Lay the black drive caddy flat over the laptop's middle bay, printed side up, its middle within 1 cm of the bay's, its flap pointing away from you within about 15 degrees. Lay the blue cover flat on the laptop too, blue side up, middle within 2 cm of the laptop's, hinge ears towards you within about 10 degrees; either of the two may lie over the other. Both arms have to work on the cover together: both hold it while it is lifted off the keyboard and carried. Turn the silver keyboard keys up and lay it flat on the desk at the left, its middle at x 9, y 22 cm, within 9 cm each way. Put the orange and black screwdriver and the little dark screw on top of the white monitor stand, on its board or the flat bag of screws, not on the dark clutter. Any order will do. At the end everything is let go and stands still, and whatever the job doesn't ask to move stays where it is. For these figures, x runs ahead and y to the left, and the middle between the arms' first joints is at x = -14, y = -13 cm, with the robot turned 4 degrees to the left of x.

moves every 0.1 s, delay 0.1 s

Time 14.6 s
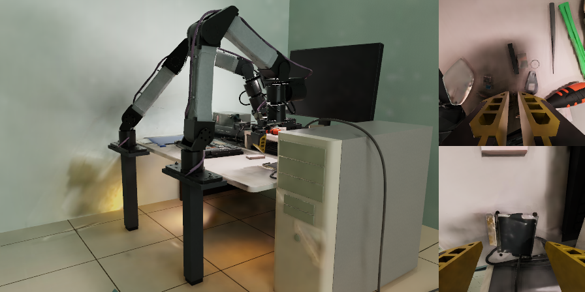C511 R545555526505600499594496534094 L547550591539592504509501400013

hold
hold
hold
hold
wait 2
L499489501
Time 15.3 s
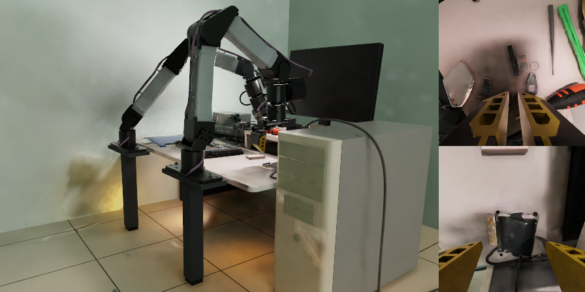C511 R544555526505600499594496534094 L548550591540592504508501400013

L498477500
L498472500
L497470500
L495480500
L493489500
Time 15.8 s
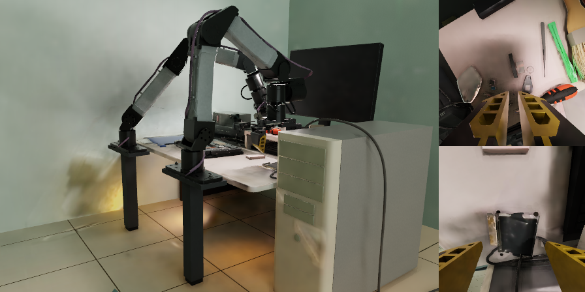C511 R544555526504600499594496534094 L549544592540591504508501400013

L494493500
L496493500
L497492500
L498492500
L499492500
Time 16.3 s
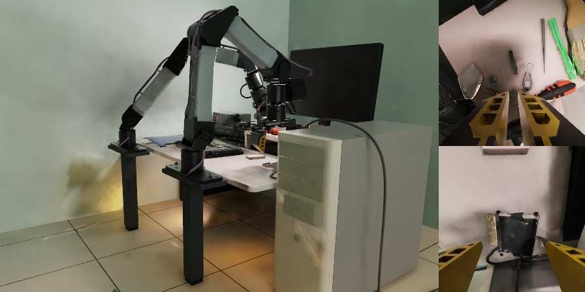C511 R544555526504600499594496534094 L548543591538592504508501400013

L500491500
L500492501
L501492501
L500493500
L500493500
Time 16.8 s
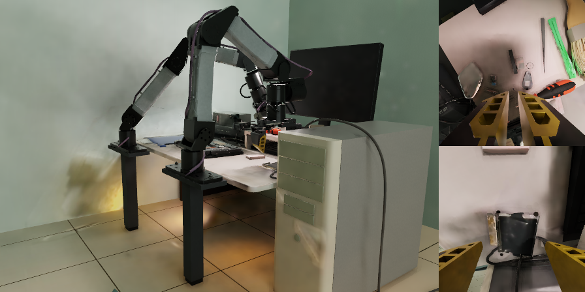C511 R544555526504600499594496534094 L548543591538593504508501400013

L500494500
L500494500
L500494500
L500495500
L500497500
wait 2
L500502500
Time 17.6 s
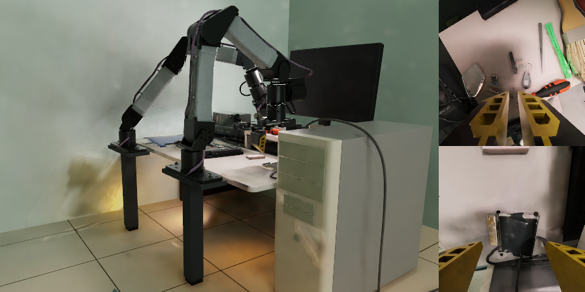C511 R544555526504600499594496534094 L548541591539592504508501400013

L500502500
L500502500
L500502500
L500502500
L500502500
hold
R505511499498501495500
R510521498496503490500
R511525498495503490500
R514523500496502490500
R514518504498501492500
R511517503499500494500
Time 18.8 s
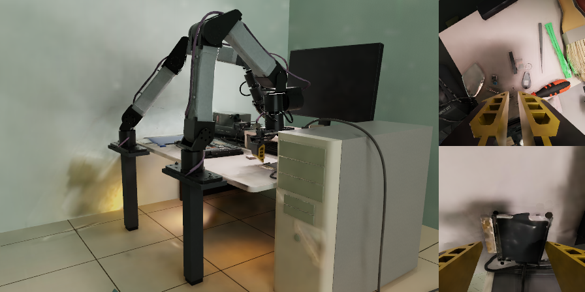C511 R544563523509599494595494532094 L548541591539592504508501400013

R508512503499500496500
R505510502
R504508501
R504504502
R505502502
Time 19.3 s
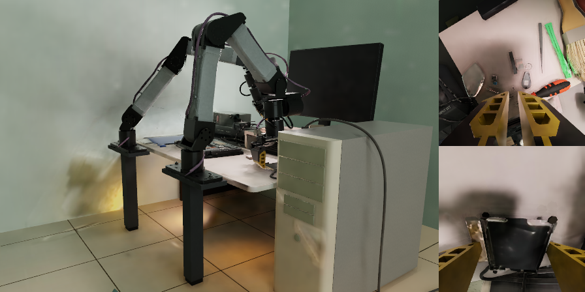C511 R545567523511599493595492531094 L548541591539592504508501400013

R504502502
R504502502
R504502502
R503502501
R503501501
R502501501
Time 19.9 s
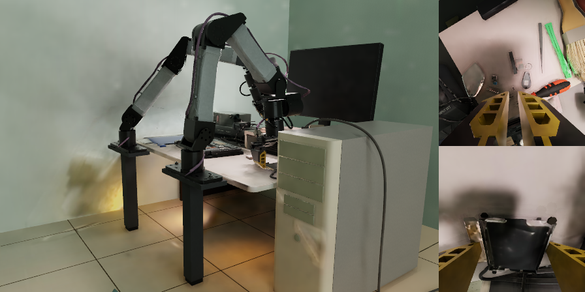C511 R545567523511599493594492532094 L548541591539592504508501400013

R502501501
R502501501
R502501501
R502501502
R502501501
R502501501
R502501501
R502501501501501500466 L486492499492502500500
R502501501501501500466 L472483498485504499500
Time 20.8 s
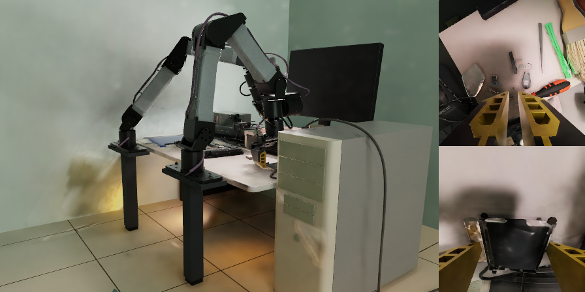C511 R545567523511599492594492532089 L548541591539592504508500400013

R501501501500500500478 L459471501481505499500
R499501499500500501478 L457455508480504496500
R497494498499500502478 L458449511481503494500
R494487497499500503490 L455456507481504497500
R497473504503498501490 L451464503480506500500
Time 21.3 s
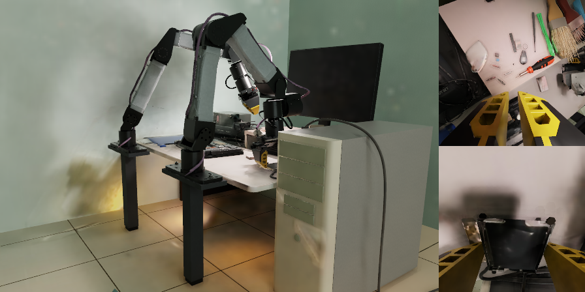C511 R545567523511599492595492532083 L533532594540590485507480402013

R500459512508496499490 L450468501480506501500
R499443531523487490490 L448469501479506501500
R496433548537478482490 L448466501479505500500
R484428554545471477490 L454463496478504499500
R474429555546467476490 L459462491476504499500
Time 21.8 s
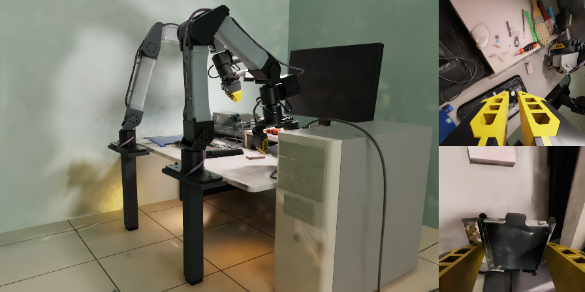C511 R546553531522596514589474537083 L517520599540585465505460409013

R468428552546465476490 L469462481474504499514
R466424550546464475490 L478460476472503498514
R462419546546463472490 L490456468471502496522
R459415541545462471490 L497454464470502494515
R454412534544462468490 L501454462469502495522
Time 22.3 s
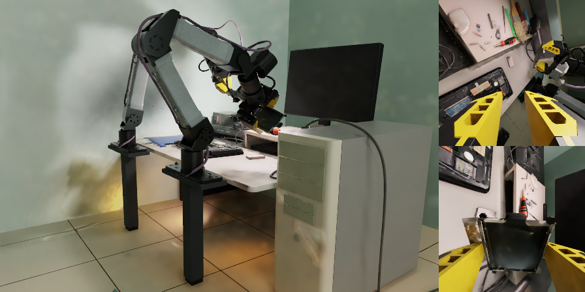C511 R534529547531564570559429538083 L509510595540571443504436423037

R450410529544462467490 L503453461468502495515
R447415520541464466490 L504451460468502495521
R444418514539465466490 L505452460467502495514
R445426508535468467490 L507452462468503495521
R445433504532471469490 L506452463468503494515
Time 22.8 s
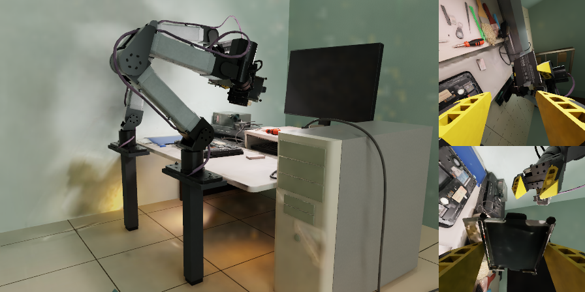C511 R518504556510513599518402511083 L512498582542547423501414449072

R450446500527475473490 L501457465472504495519
R454455498524478476490 L496461467475504496512
R469471498515486484490 L494470479484504496506
R483486499508492492490 L493481489491503497500
R491491497504497496490 L495486496495502497500
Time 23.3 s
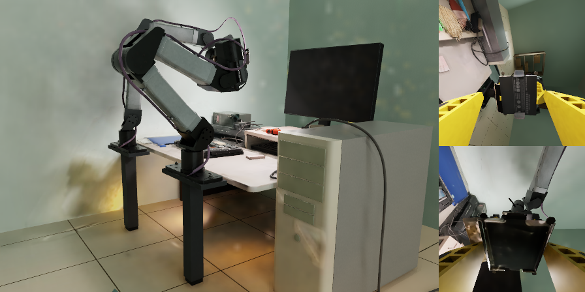C511 R504491558482488598495401487083 L513490571542525413499404472094

R494493497503498497490 L494491497496502499500
R494493497502499498490 L494491497497502498500
R495494497502499498490 L494489497497502498500
R495494497 L494489498497502498500
R495494497 L494489498497502498500
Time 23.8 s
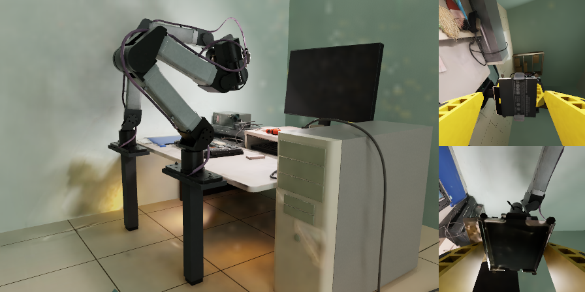C511 R503491558481487597494401485083 L513490570542524412499404474094

R496495497 L494490498498502498500
R497497498 L495491498
R498498499 L497494499
L499496500
L500497500
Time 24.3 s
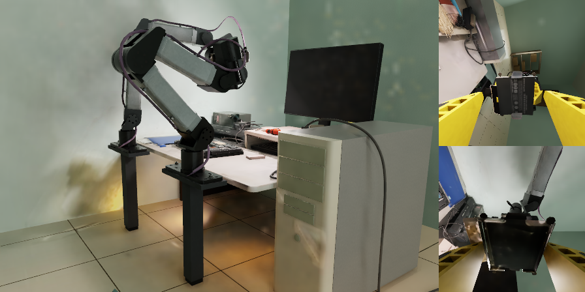C511 R503490558480486597493401484083 L511488569540521411498403476094

L501498501
hold
hold
hold
hold
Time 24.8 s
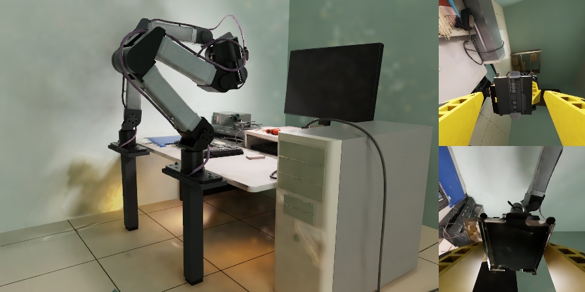C511 R502490558480486597493401484083 L511487569540521411497403476094

hold
L510497495498497499500
L519494490496495499500
L518498484496496499500
L516501481497497500500
L512506483499497501500
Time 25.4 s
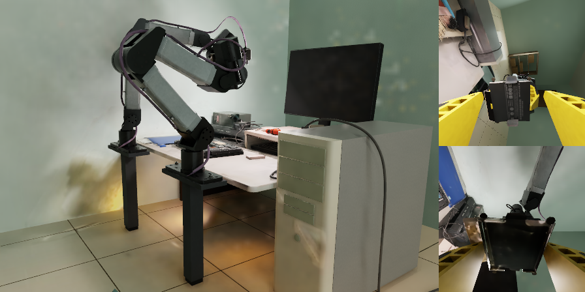C511 R502490558480486597493401484083 L514486566541517411496402480094

L510509485500496502500
L507509486501496502500
L505508487501497501500
L504507489501497501500
L503508492501497501500
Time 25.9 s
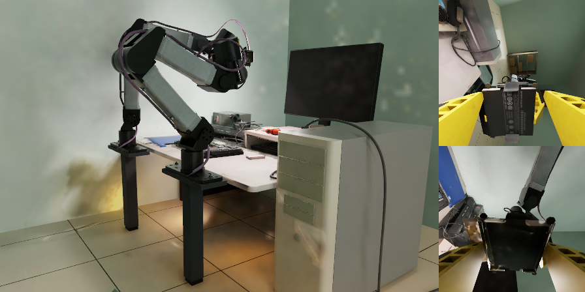C511 R503490558480486597493401484083 L515487560541516410498402481094

L502508493
L502509493
L502509493501499501466
L502509493501500502466
L501507493500501501482
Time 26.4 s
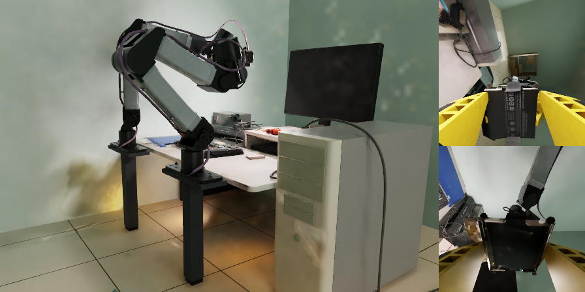C511 R503490558480486597494401485083 L515488560543517411498402480069

R500496499 L501508493
R500496499 L501508494
R500496499 L501508494
R499497500 L500508495
R498496500 L499507496
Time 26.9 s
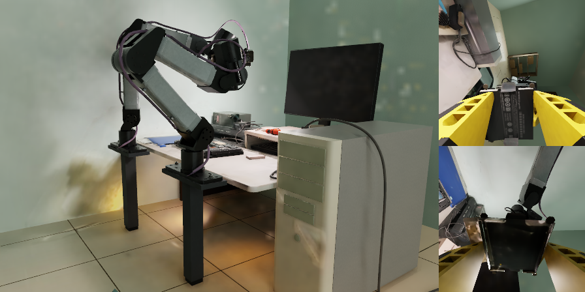C511 R503491558481487597495401485083 L516488559543516411497402480061

R498496500 L499507496500501503500
R498496500 L499507496500501503500
R498496500 L499507496
R498496500 L499507496
R498496500 L499507496
R499497500 L499507496500501503500
R498497500 L499507496500501503500
R498496500 L499507496
R498496500 L499507496500501503500
R499497500 L499507496500501503500
R499497500 L499507496500501503500
R499497500 L498506500500501503534
R498496500 L497505503500501503534
R499497500 L496505507500501503518
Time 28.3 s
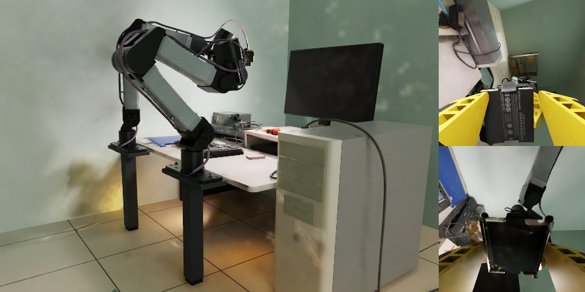C511 R503491558480486597494401485083 L516488559543517411497402480085

R501497499 L496503511
R501498499 L497501511
R503503500 L499498510
R505505500499503502490 L502498510
R505505500499503502490 L503497510
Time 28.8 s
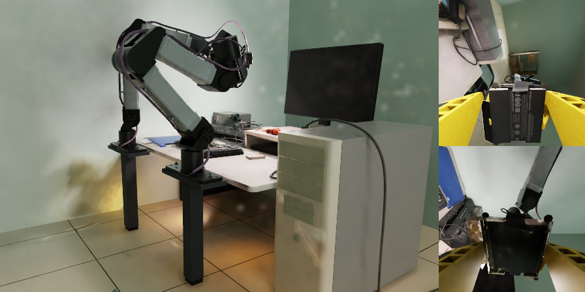C511 R501489558477485596492402483083 L514489558541518410499402480094

R505505500499503502490 L503497510
R505505500499503502490 L503497510
R505505501499502503490 L503498510
R504505501498502503490 L504499509
R502505501498501503490 L503499506
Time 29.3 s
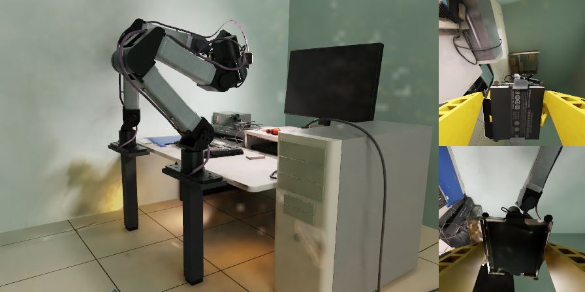C511 R502489558479485597491402483083 L514489560541518410500402480094

R501506501 L502497502
R500505501 L500495500
R500505500 L500496499
R499504500 L500498499
R499503500
